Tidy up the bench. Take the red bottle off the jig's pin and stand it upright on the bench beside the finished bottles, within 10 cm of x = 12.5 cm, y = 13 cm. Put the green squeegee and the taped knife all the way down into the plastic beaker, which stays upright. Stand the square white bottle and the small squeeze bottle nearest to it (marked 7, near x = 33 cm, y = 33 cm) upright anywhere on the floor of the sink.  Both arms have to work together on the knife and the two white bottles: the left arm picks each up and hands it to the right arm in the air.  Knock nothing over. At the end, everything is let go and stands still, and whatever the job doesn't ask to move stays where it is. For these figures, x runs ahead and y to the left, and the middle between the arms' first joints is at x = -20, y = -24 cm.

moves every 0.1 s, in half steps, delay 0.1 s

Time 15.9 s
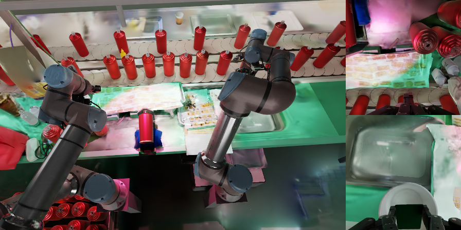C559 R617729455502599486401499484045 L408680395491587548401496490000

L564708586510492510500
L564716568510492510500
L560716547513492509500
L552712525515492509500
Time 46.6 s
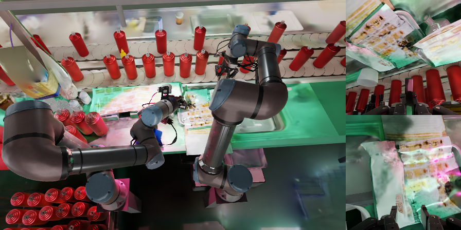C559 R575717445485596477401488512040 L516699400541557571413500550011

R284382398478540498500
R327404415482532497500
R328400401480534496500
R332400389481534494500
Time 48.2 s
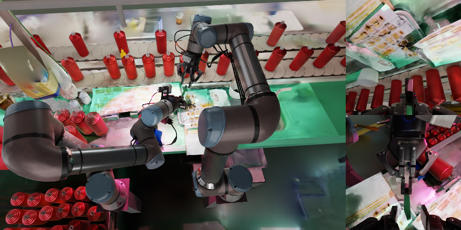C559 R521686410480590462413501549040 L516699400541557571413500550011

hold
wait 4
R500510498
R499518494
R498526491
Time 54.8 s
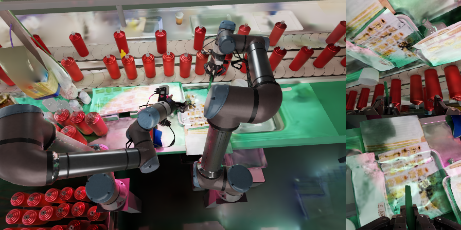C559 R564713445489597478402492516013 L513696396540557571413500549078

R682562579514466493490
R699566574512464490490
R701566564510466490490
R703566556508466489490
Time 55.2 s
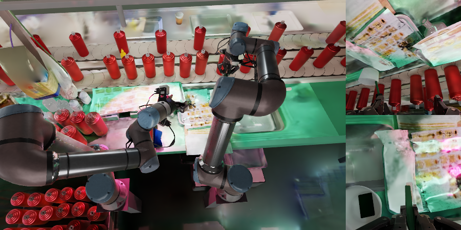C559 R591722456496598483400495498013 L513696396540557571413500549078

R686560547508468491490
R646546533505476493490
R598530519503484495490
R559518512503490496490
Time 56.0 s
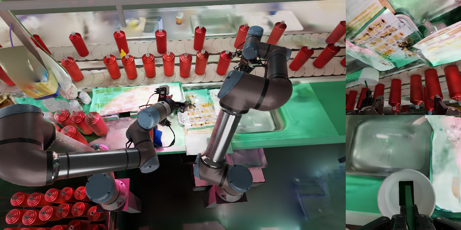C559 R616729462502599486401500484013 L513696396540557571413500549078

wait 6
L494504509500496500500
L473512533496486501500
L441526570492468500500
L396542614485446501500
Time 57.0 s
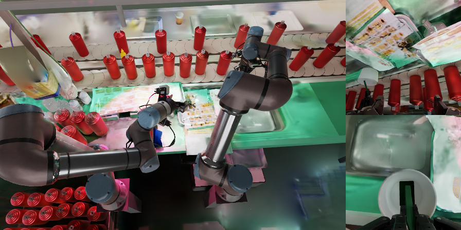C559 R616730462502599486401500484013 L513696397539558572412500548078

L347562653482422500500
L292578685480400500500
L323566651484418499500
L279576658484404499500
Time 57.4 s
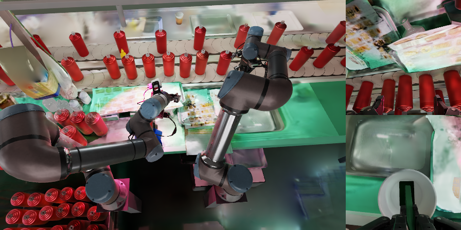C559 R616730462502599486401500484013 L494704417514564576401503516078

L331556611490430500500
L275570625488412500500
L325554592492432500500
L261570604492412500500
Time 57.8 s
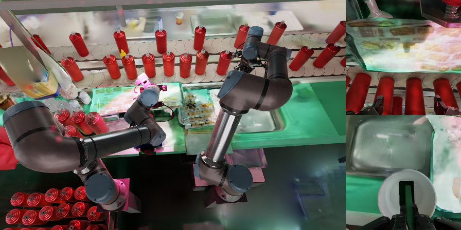C559 R616730462502599486401500484013 L474711430492567574401503487078

L312556575494430501500
L246572580496410501500
L299556556496430501500
L237572554498412502500
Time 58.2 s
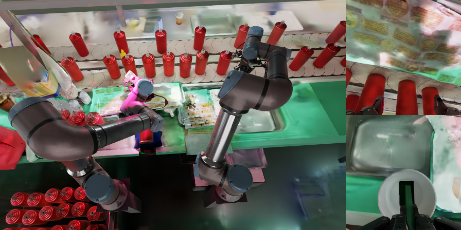C559 R616730462502599486401500484013 L449718441469569565411502455078

L295556537498432502500
L238570528499416504500
L297554517499436504500
L249566503501422506500
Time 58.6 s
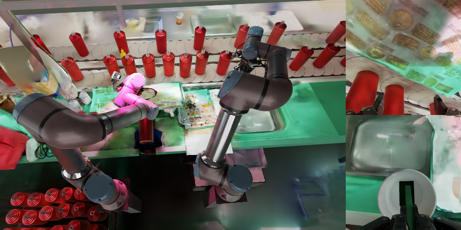C559 R616730462502599486401500484013 L421726446450570551430501429078

L217572487502414509500
L269560483503430507500
L256562468502426509500
L270560458502432509500
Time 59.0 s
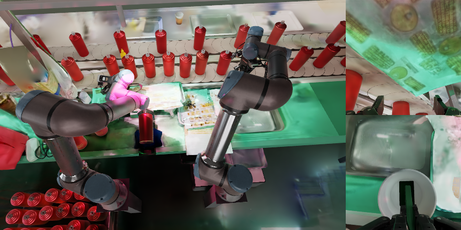C559 R616730462502599486401500484013 L391734446434568533456500410078

L287556454502436511500
L329546458500450508500
L384530469501466506500
L431518478501480504500
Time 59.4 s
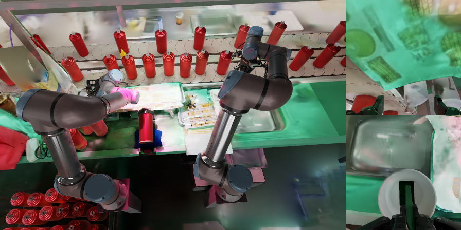C559 R616730462502599486401500484013 L366740441426565515480500402078

L464510489500490502500
L481504492
L491502496
L495500497
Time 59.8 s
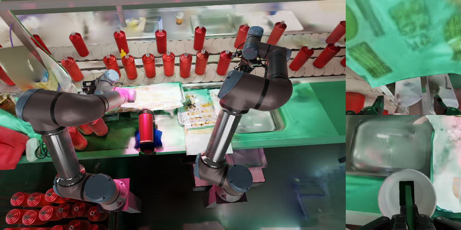C559 R616730462502599486401500484013 L360742440424565511486500401078

hold
hold
hold
hold
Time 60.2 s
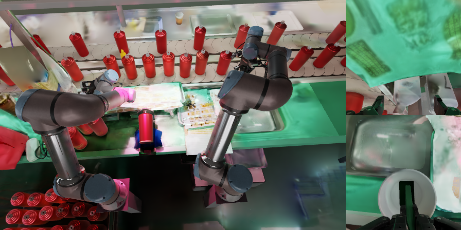C559 R616730462502599486401500484013 L360742439424564510486500401078

hold
R500510500
R502522500
R502532500
R500540498
R500548498
R500550498
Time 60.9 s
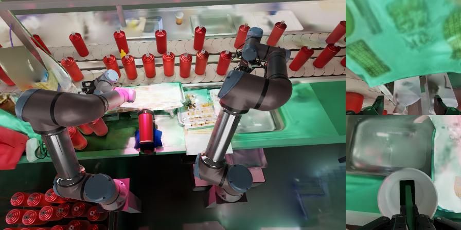C559 R616732462502599487401500484013 L359742439424564510486500401078

R500550498 L491506502
R500550498 L483512505500504500500
R502550498 L475518505500508500500
R502550498 L467524504500510500500
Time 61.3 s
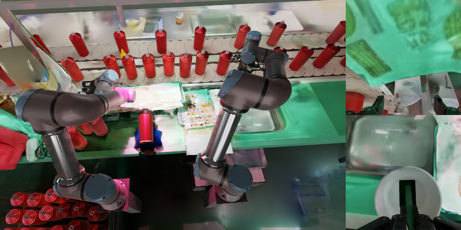C559 R616738462502599487401500484013 L359742440424564511485500401078

R500550498 L465528503500508500500
R500550498 L463530503500506500500
R500546498 L467528502
R500540498 L471526500
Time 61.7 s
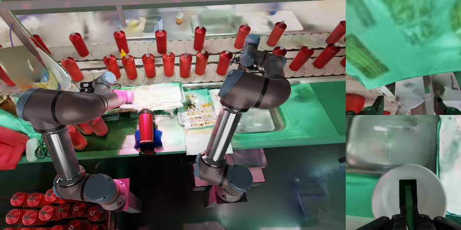C559 R616742462502599487401500484013 L355744441425564514482500402078

R500534498 L478522500
R500526498 L484518499
R500522498498500502516 L488514498500500500460
R500516498498500502516 L490510498500500500460
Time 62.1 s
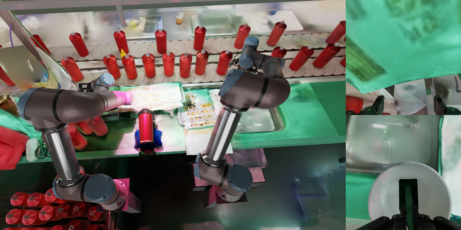C559 R616746462502599487401500484013 L353747441425564514482500402078

R500514498498500502516 L492508498500500500460
R500510498498500500516 L495506497
R500498498498500500512 L496506497498500500460
R500488500 L496504497498500500460
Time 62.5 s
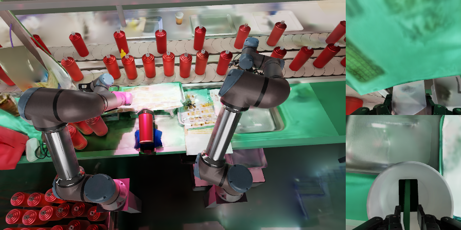C559 R616747462502599486401500484028 L352747441425564515481501402050

R500476500 L501494496496498501460
R500470500 L505482495495496503460
R498464500500500500540 L509474496493496505460
R500458500502500500540 L513464498493496505490
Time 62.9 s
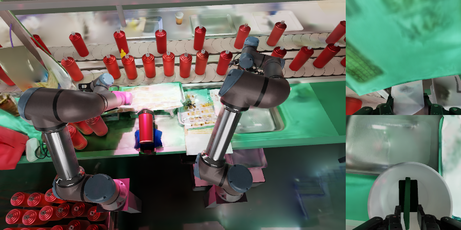C559 R616746462502599485401500484028 L352747441424564513482499402046

R500456500502500500540 L518458503495496505490
R500456502502500500540 L518456503497498505490
R500464502502500500537 L518456503
R500474502500500500522 L518456503499498504490
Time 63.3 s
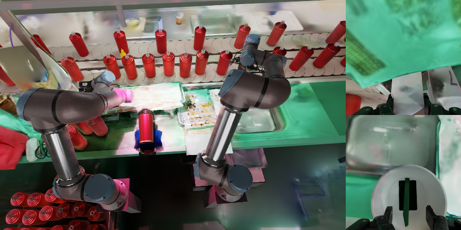C559 R616741462502599486401499484069 L354743440423563510484495401046

R500482500500500500509 L518456503
R500488500500500498509 L518456503
R500492500 L515464505
R500494500 L513466505
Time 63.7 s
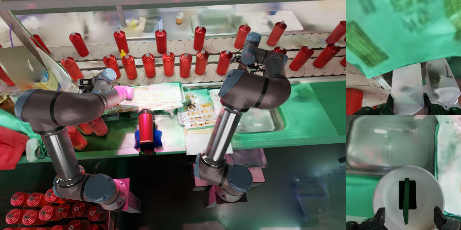C559 R616739462502599485401499484078 L355739440422562509484495401046

R500494500 L511468504
L511468504502502500490
L509474504
L509474504
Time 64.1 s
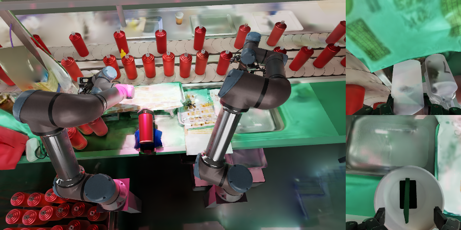C559 R616738462503599486401500484078 L357735441422562509484495401046

L510476502504502499490
L510476502
L508478502
L508480502
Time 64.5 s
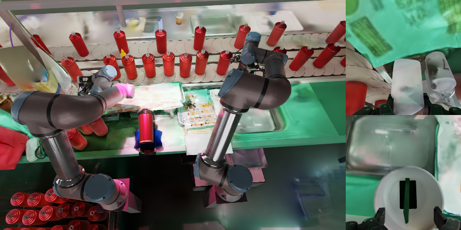C559 R616738462503599486401500484078 L357733441422562510484496401046

L506482501
L506482501
L506482501
L507482504502500498490
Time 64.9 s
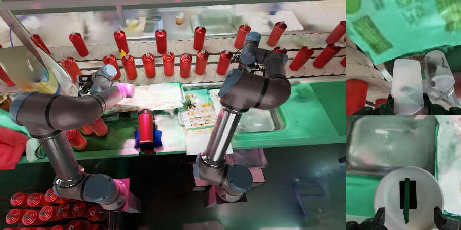C559 R616738462503599486401500484078 L358731441422562511483496401046

L508484502
L505484503
L505488503
L504488503
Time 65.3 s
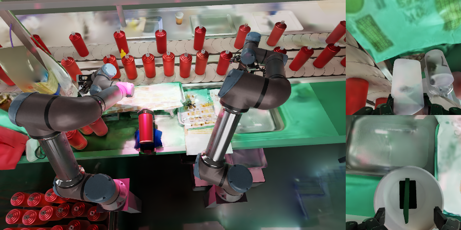C559 R616738462503599486401500484078 L358730441423563511484497401046

L505488503502502498490
L506488501
L506488501
L506488501
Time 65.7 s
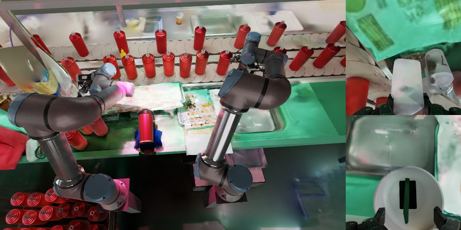C559 R616738462503599486401500484078 L358729441423563511483497401046

L504488501
L504488501502500500490
L504488501
L504488501
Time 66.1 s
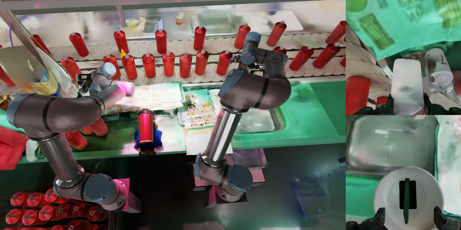C559 R616739462503599486401500484078 L359728441423563512483497402046

L504488501504500499490
L504490503
L504492503
L504494503
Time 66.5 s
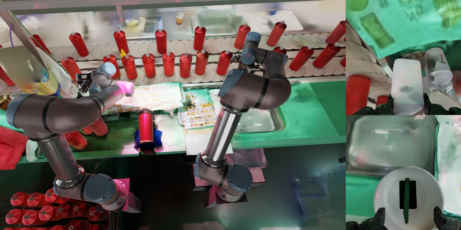C559 R616738462503599486401500484078 L359727441423563512483499401046

L502496500
hold
hold
hold
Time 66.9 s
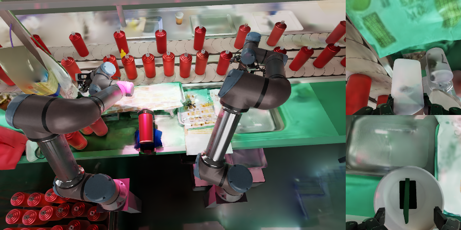C559 R616738462503599486401500484078 L359726441424563513483499401046

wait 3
L515500505498504500490
L558494516496518497490
L626486531495538493490
L708474543494562491490
L790462547493586486490
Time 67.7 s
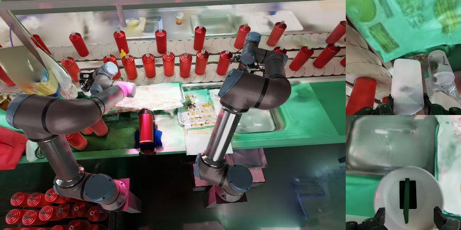C559 R616738462503599486401500484078 L368725443426565519473499404046

L748468537494574489490
L803460523492590488490
L726470510495568493490
L791458490495590493490
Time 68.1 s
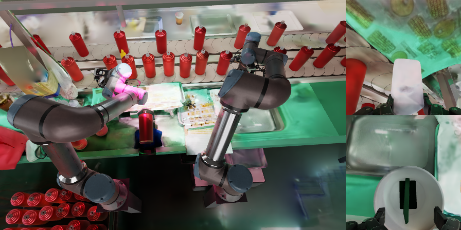C559 R616738462503599486401500484078 L402721448440569541442498418046

L725468487497570495490
L793456460497594495490
L727466463497572495490
L791452431499596496490
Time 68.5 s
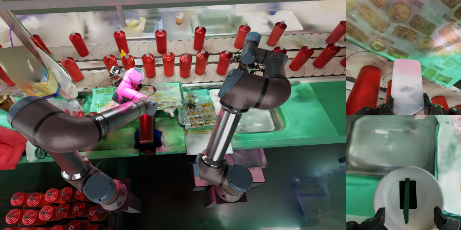C559 R616738462503599486401500484078 L433716446458571557418499442046

L722462440500574498490
L776450402502598498490
L710462419502576498490
L754452379506594499490
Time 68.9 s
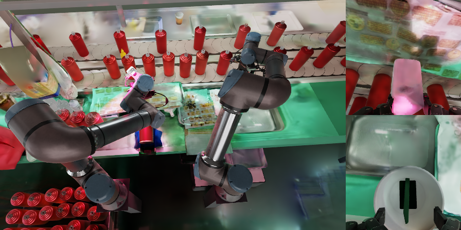C559 R616738462503599486401500484078 L463711437482571568403500474046

L690462403504572499490
L720454366508588500490
L728448339512596500490
L681458367510578500490
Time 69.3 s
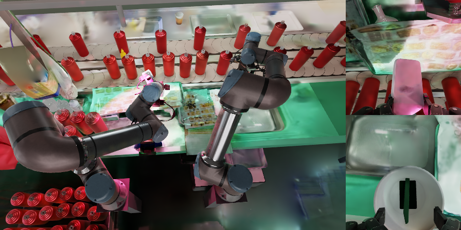C559 R616738462503599486401500484078 L489706424507570572400500509046

L675456355512580500490
L647460364513570498490
L616468386511558498490
L579476418508540500490
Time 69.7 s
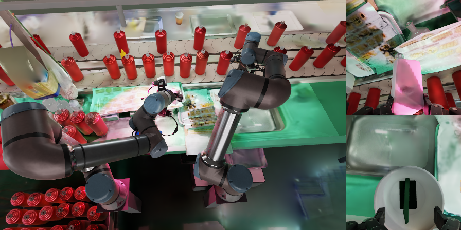C559 R616738462503599486401500484078 L508701409527566570407499537046

L547486448504524499490
L524492472502512500490
L513496486502506500490
L505498495
